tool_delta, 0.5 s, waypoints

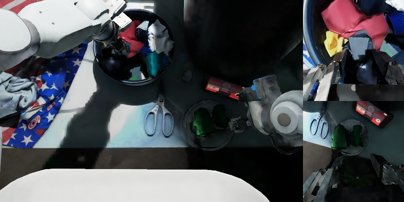R 237 996 236, -15 97 17, 94 9 32, 49. L -106 1100 505, 15 98 15, 73 0 -69, 52. Camera 1174, 0 96 29, 100 0 0

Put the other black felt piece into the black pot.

R500500500500500500501 L503501434500500500501
